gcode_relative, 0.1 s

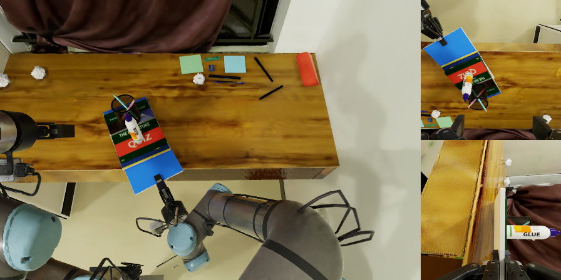R 356 176 59, 87 45 -19, 16 9 98, 7. L 363 369 419, 47 -1 -88, 1 100 -1, 88. Camera 64 18 1011, 42 -2 -91, -1 -100 2

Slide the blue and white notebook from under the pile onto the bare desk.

T1 G91 G1 X-1.5 Y-1.0 Z0.1 A0.0 B0.0 C0.0 S0.2
